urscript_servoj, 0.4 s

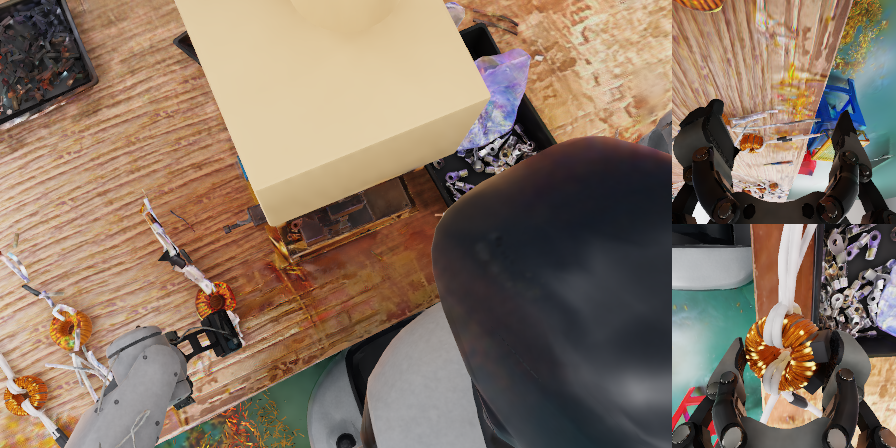R joints -54 18 18 -125 -68 -38 3, 182 -340 140, 3 40 -92, 100 0 3, 75. L joints 25 1 4 -127 52 -38 -55, 216 397 133, 0 12 -99, -100 -5 -1, 95. Camera 147 136 1174, 17 -8 -98, -44 -90 0
servoj([-0.9425, 0.3190, 0.3082, -2.1885, -1.1908, -0.6578, 0.0442]) # right
rq_move(96) # right
servoj([0.4393, 0.0187, 0.0653, -2.2124, 0.9111, -0.6613, -0.9653]) # left
rq_move(55) # left

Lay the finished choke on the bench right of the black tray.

servoj([-0.9373, 0.3666, 0.3019, -2.0332, -1.3101, -0.7004, -0.1944]) # right
rq_move(182) # right
rq_move(52) # left
